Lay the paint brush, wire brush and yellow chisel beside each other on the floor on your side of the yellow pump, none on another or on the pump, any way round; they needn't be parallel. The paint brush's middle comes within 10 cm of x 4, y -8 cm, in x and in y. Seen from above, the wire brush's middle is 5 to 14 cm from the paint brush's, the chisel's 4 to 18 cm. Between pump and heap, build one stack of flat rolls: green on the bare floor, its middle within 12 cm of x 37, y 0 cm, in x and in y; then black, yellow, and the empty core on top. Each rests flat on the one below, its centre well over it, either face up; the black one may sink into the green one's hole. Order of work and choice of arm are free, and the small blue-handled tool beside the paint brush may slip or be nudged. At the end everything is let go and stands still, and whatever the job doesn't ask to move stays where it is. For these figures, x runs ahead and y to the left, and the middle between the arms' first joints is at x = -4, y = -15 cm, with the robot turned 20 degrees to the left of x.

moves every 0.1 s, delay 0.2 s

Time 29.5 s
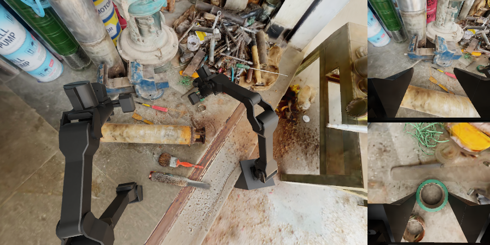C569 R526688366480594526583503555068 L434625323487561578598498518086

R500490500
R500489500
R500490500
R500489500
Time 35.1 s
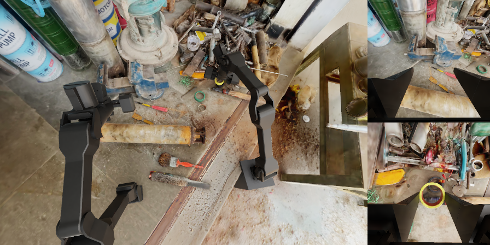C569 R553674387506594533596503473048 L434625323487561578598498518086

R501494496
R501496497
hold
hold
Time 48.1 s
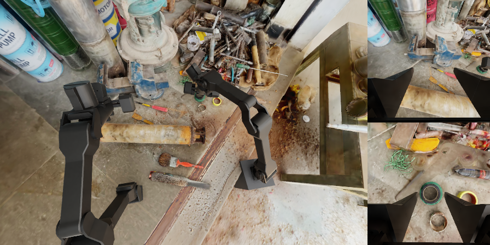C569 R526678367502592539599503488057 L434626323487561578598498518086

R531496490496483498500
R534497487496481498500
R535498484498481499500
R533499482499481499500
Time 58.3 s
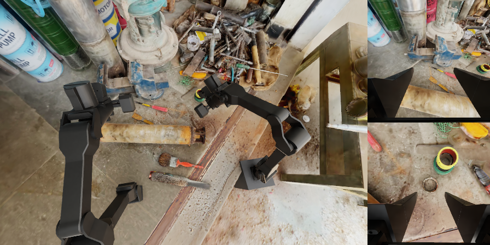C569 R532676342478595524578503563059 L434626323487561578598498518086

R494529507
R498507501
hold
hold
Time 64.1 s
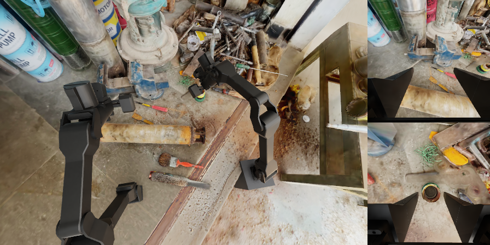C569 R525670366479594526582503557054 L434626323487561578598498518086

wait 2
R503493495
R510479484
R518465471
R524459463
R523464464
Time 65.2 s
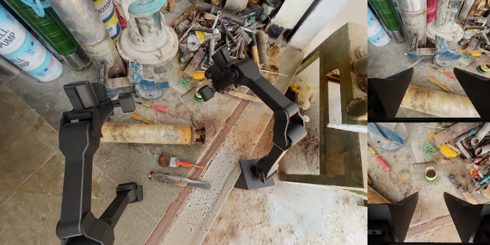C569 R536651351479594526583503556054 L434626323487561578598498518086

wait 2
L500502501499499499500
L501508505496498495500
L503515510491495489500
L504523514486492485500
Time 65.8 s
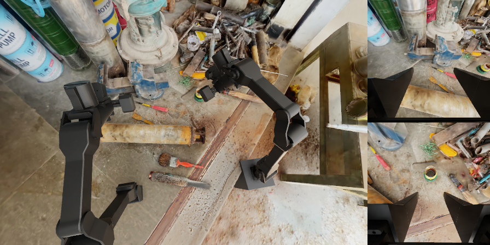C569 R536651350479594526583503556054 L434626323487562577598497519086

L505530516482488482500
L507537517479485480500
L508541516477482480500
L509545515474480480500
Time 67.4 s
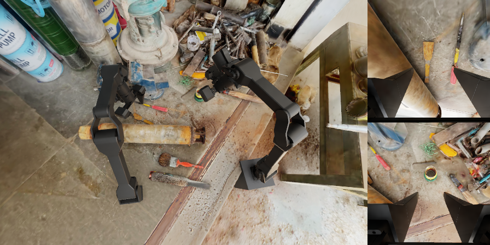C569 R536651350479594526582503556054 L445674334514598486538507592086

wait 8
L501506498499500500460
L503512495497500500460
L502509495497500500460
L502508497498500500478
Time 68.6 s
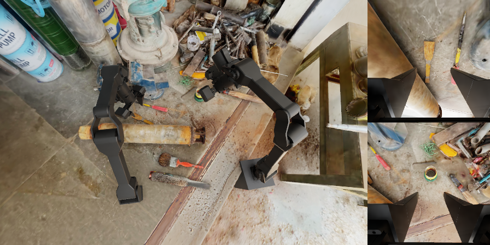C569 R536651350479594526582503556054 L445676333514598485538509592061

L502510496497500500500
L501509496
L502509495497500500500
L503513494496500500500
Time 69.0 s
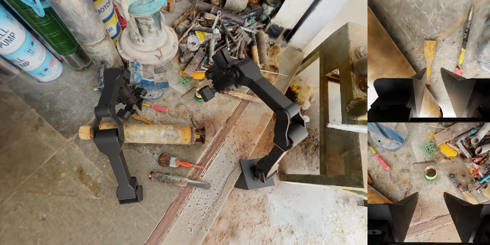C569 R536651350479594526582503556054 L446678332514598484538510592029

L503513493495500500500
L503514493495500500500
L503516491494500500500
L504516491494500500500
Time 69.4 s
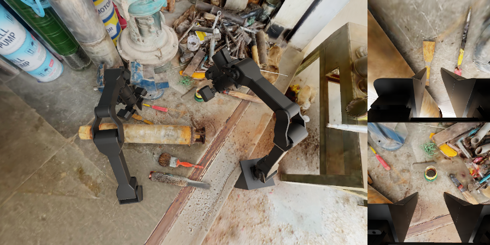C569 R536651350479594526582503557054 L445679333514598485537509592029

L505515490493501500500
L505514489493501500500
L505516489493501500500
L506517488492501499500
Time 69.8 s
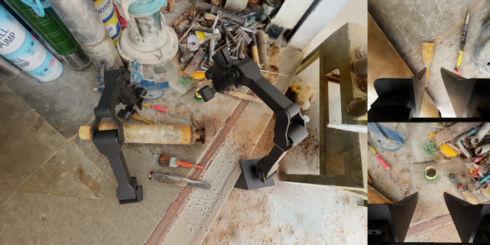C569 R536651350479594526582503557054 L445679333513598487537508593029

L506518488492501499500
L507519487491501499500
L507521486491501499500
L507521486491501499500
L507522485491501499500
L508524485490501499500
L508526484490501499500
L508527483490501499500
L509529483490501499500
L509531482489501499500
L509532481489501499500
L509532481489501499500
L509532481489501499500
L509532481489501499500
L509532481489501499500
L509532481489501499500
L509532481489501499500
L509532481489501499500
L509532481489501499500
L509532481489501499500
L509532481489501499500
L509532481489501499500
L509532481489501499500
L509532481489501499500
L509532481489501499500
L509532481489501499500
L509532481489501499500
L509532481489501499500
L500500500500500500500
hold
L501499498
L501503497497500500500
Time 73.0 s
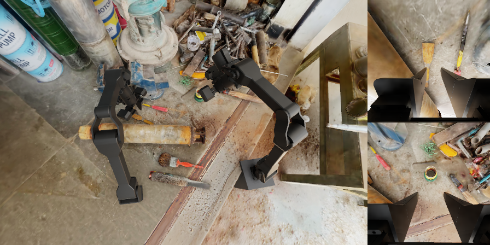C569 R536651350479594526582503557054 L445679333512598487537508593029

L501505497497500500500
L501507497497500500500
L501507497
L501507497497500499500
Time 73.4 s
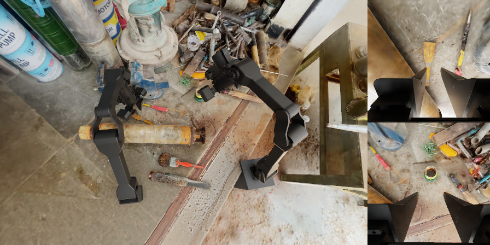C569 R536651350479594526582503557054 L445679333513598485537509593029

L502504495497500499500
L503498493
L504497491
L505500488
L500500500500500500500
L500500500
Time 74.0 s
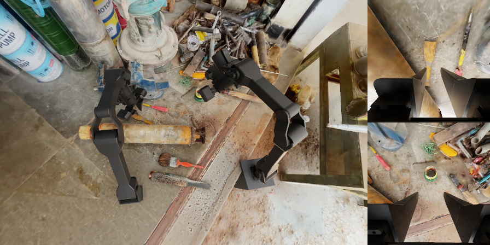C569 R536651350479594526582503557054 L445679332513598485536509593029

L499502502
L499501503
L499503501
L498500504
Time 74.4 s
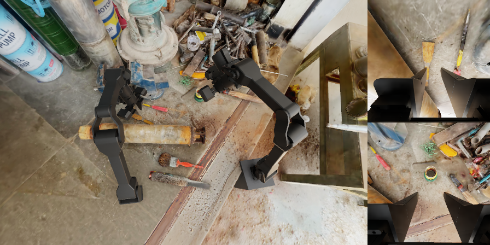C569 R536651350479594526582503557054 L446679334513598487536508593029

L495501506
L496501503
L491499503
L494507497495499500500
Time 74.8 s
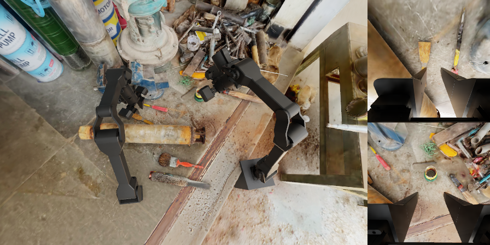C569 R536651350479594526582503557054 L446679335513598488537507593029

L486498507497498501500
L491498503
L482497505498497502500
L475493502496496502500
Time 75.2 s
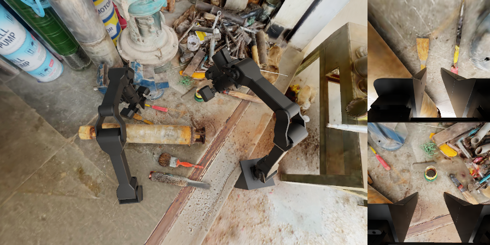C569 R536651350479594526582503557054 L449680335514598487539507592029

L471491500494495502500
L466489499493494503500
L456482499491492503500
L473490497495494502500
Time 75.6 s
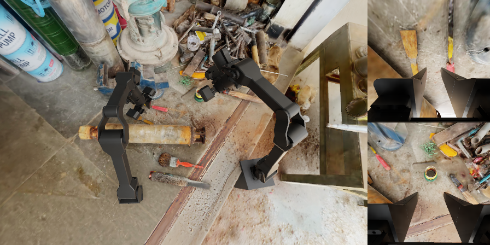C569 R536651350479594526582503557054 L453682338515598490542503591029

L455488508499491504500
L444486509498489505500
L439487507498488505500
L430483508499487506500
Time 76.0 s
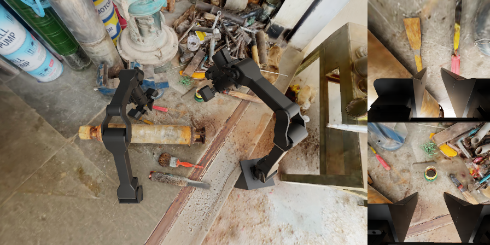C569 R536651350479594526582503557054 L459682334516597484546507588029

L450487505500490504500
L491502497
L505499502
L504499500
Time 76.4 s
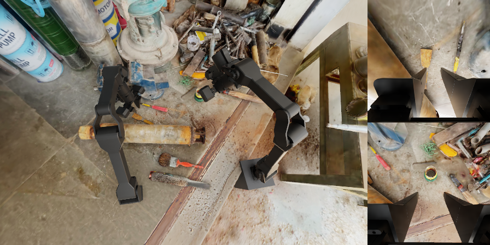C569 R536651350479594526582503557054 L442680336513598485535510593029

L504499500
L502500500
L500500500500501502500
L499500499
L498500499500501503500
L498500499500501503500
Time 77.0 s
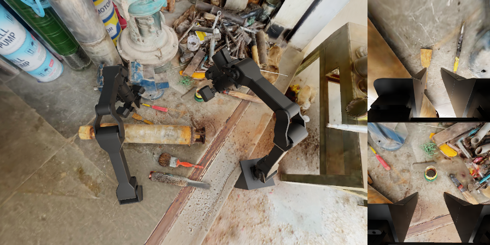C569 R536651350479594526582503557054 L442680336511598485535510593029

L499500499499501503500
hold
hold
L502500500
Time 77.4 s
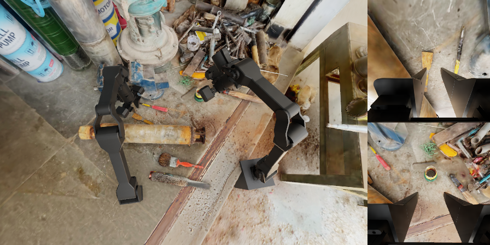C569 R536651350479594526582503557054 L440680336508599485535512593029

L502500500
L502499500
L502500500
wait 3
L499499500
L500500500
L500500500
L500499499
L498499499
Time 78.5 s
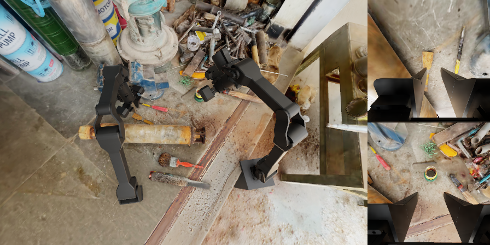C569 R536651350479594526582503557054 L440680336508598484535512593029

L503502500
L503504500
L502505500
L500500500500500500500
L500500500
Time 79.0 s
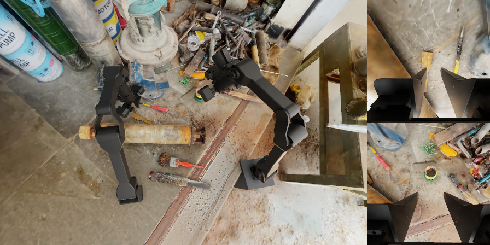C569 R536651350479594526582503557054 L441680337508599485535511593029

L501500499
L499500499
L498499499
L497499499
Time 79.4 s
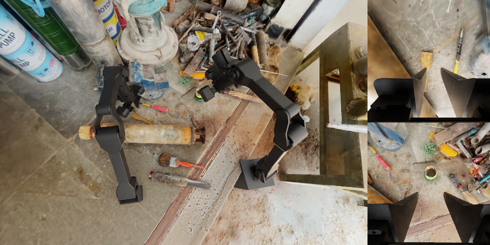C569 R536651350479594526582503557054 L441680337507599486535511593029

L498494499
L499494500500500500540
L498497500500500500540
L496499500500499500540
L500500500500500500522
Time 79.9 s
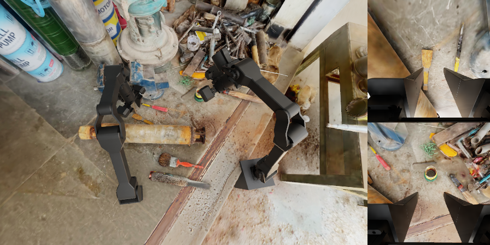C569 R536651350479594526582503557054 L442679336508599485537512592053

L500500500500500500507
L497499500
L495499500
L494499500
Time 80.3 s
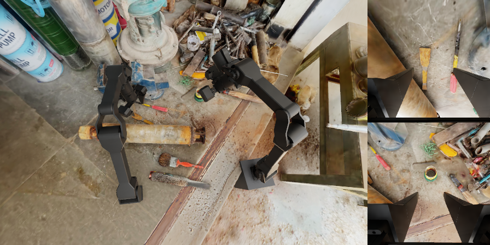C569 R536651350479594526582503557054 L443679337508599485538511592084

L494499499
L494499499
L494499500
L495499500
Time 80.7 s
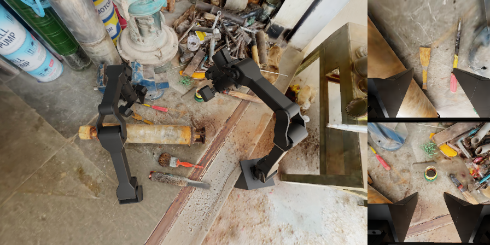C569 R536651350479594526582503557054 L444679337508599485538511592084

L496499500
L497500500
L497500500
L498495500501500500500
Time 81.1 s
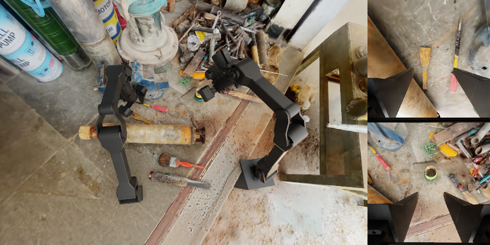C569 R536651350479594526582503557054 L444679337508598484538512592084

L498491500502500500500
L500487499504500500500
L502484499505500501500
L502483500505500501500
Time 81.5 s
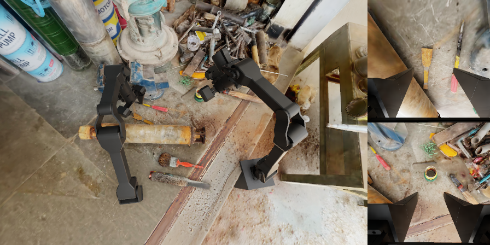C569 R536651350479594526582503557054 L442678336508598484537512592084

L502483499505500500500
L502483498505501500500
L502481498505501500500
L502482499505501500500
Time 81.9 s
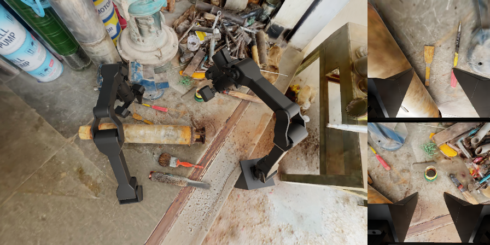C569 R536651350479594526582503557054 L443673334508599488537508593084

L502481499505500500500
L502488499503500500500
L502494500
L502497502
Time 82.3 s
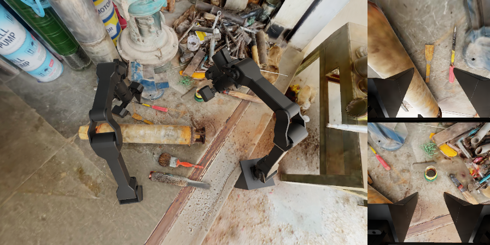C569 R536651350479594526582503557054 L443668333508599493537504593084

L502496502
L502495502
L502496502
L501497501
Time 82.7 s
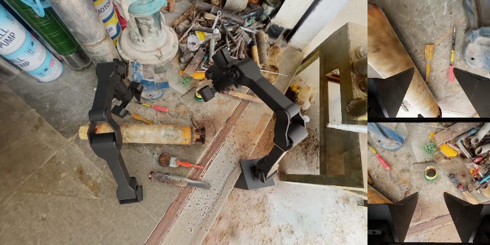C569 R536651350479594526582503557054 L443667333508599493537504593084

hold
hold
hold
hold
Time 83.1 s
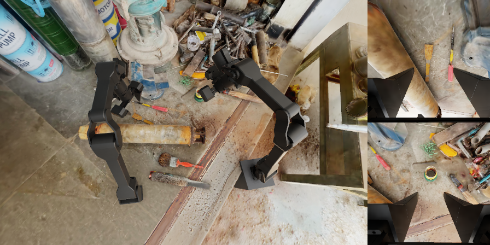C569 R536651350479594526582503557054 L443667334507600494537503593084

L500500500501500500460
L500500500501500500460
L500500500500500500460
L500499501500500500479
hold
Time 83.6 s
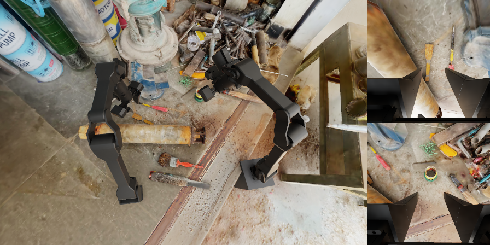C569 R536651350479594526582503557054 L443666333507600494537502593027

hold
hold
hold
hold
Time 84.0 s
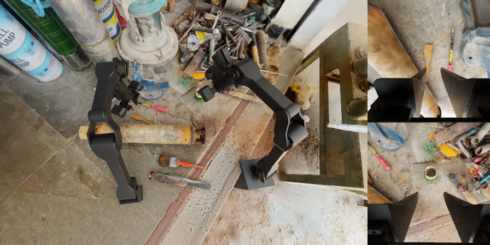C569 R536651350479594526582503557054 L443666334507600494537502593029

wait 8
L503503496499500499500
L505506491497501498500
L507508490497501497500
L507508490497500496500
L507508490497500496500
L506507491497501497500
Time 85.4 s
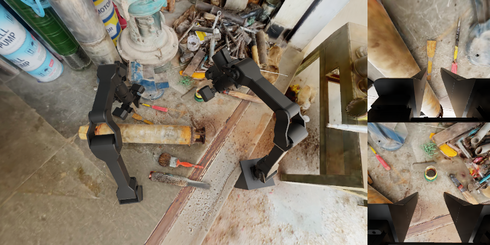C569 R536651350479594526582503557054 L445669330511599491537505593029

L503504495
L503504495498500498500
L504505493498500497500
L505505493498500498500
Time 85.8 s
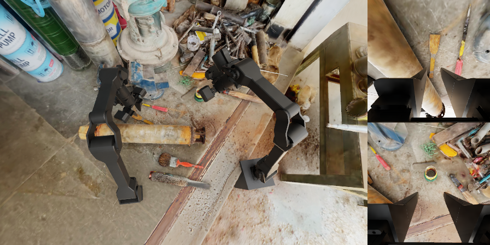C569 R536651350479594526582503557054 L447671327514598487538506592029

L502506497
L500507500
L500506500499500500500
L500506500
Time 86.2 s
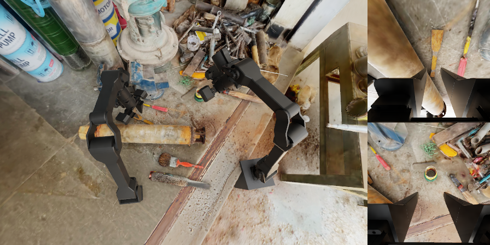C569 R536651350479594526582503557054 L448673326516598486538507592029

L500506499
L499507500499500500500
L500506500
L500505500
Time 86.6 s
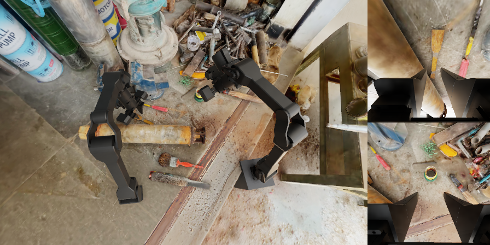C569 R536651350479594526582503557054 L449675325516597485538508592029

L500505500
L499505500499500500500
L499505500
L500504500
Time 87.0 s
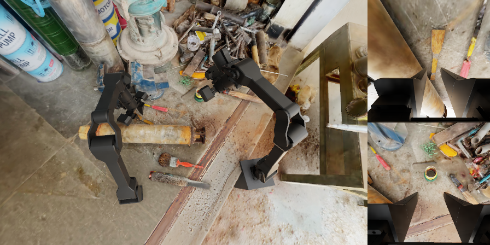C569 R536651350479594526582503557054 L449677326517597484538508592029

L500504501
L500505500
L499505500499500500500
L499506500
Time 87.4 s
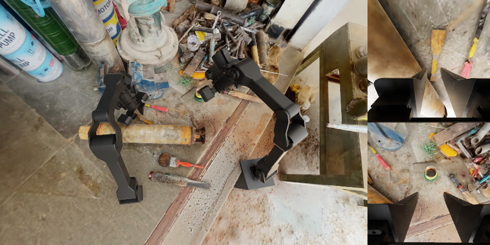C569 R536651350479594526582503557054 L449678326517597483538509592029

L500504500
L500502500
hold
hold
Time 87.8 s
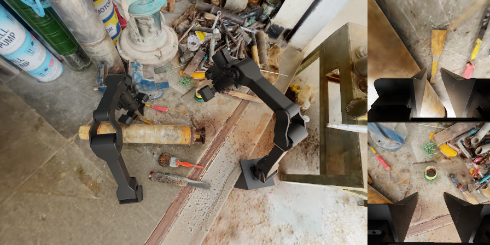C569 R536651350479594526582503557054 L449680325517597482538510592029

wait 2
L500503500
L499504500499500500500
L500505500
L500504500
L500504500499500500500
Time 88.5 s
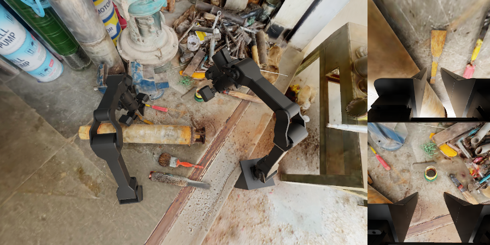C569 R536651350479594526582503557054 L448681326517597482538510592029

L500504500
L500505501
L500505501499500500500
L500505500
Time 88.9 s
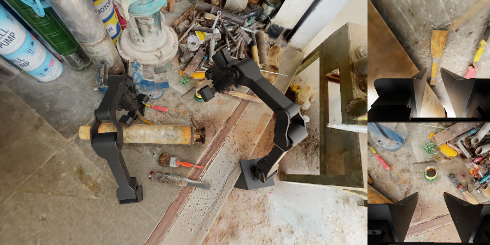C569 R536651350479594526582503557054 L448683326517597481538511592029

L500503500
L500502500
L500502500
L501502499
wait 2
L500503500499500500500
L500504500498500500500
L500505501
L500507501498500501500
